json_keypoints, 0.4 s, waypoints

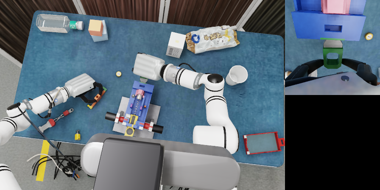R 509 8 122, 18 0 -98, 7 100 1, 31, tips -10 74 129, -9 127 135, -15 88 81, -33 87 76, -52 92 73. L 395 195 33, -31 -56 -76, 87 -49 0, 24, tips -7 74 137, -6 122 144, 6 89 89, 23 90 84, 42 97 82. Camera 197 -20 1105, 21 3 -98, 13 -99 0
{"right": {"points": [487.5, 8.4, 240.3, 507.6, -17.8, 122.1, 511.3, 33.5, 122.5], "thumb": [-9.8, 73.7, 129.2], "index": [-8.6, 127.5, 135.5], "middle": [-15.0, 88.0, 80.8], "ring": [-32.8, 87.3, 75.8], "little": [-51.9, 92.3, 72.8]}, "left": {"points": [432.2, 263.2, 124.4, 413.9, 184.7, 32.8, 375.3, 206.2, 32.7], "thumb": [-7.2, 74.5, 136.9], "index": [-5.5, 122.1, 143.6], "middle": [5.6, 88.9, 88.8], "ring": [23.4, 89.9, 84.1], "little": [41.9, 96.8, 81.7]}}

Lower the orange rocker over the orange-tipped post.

{"right": {"points": [488.0, 8.3, 240.2, 508.6, -14.2, 122.1, 511.7, 29.6, 122.5], "thumb": [-9.7, 73.3, 129.3], "index": [-8.5, 126.7, 135.3], "ring": [-32.8, 87.3, 75.9]}, "left": {"points": [431.0, 264.0, 158.4, 403.6, 190.7, 66.8, 386.0, 200.3, 66.5]}}
